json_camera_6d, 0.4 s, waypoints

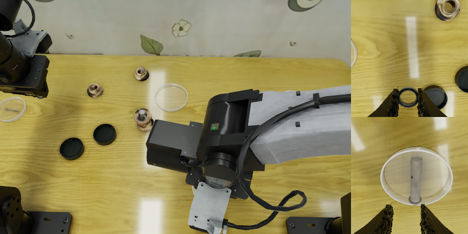R 83 122 517, 12 37 92, -96 -21 21, 28. L -285 -54 560, 2 35 94, 100 7 -5, 20. Camera 564, 0 -54 -84
{"right": {"position": [0.083, 0.122, 0.517], "rotation": [-0.270, 0.903, -0.333, -0.956, -0.209, 0.207], "gripper": 0.028}, "left": {"position": [-0.285, -0.054, 0.560], "rotation": [0.081, -0.933, 0.351, 0.997, 0.069, -0.046], "gripper": 0.020}}

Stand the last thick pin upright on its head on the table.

{"right": {"position": [0.076, 0.117, 0.522], "rotation": [-0.260, 0.912, -0.317, -0.964, -0.223, 0.148], "gripper": 0.027}, "left": {"position": [-0.285, -0.054, 0.559], "rotation": [0.082, -0.933, 0.352, 0.996, 0.070, -0.047], "gripper": 0.000}}
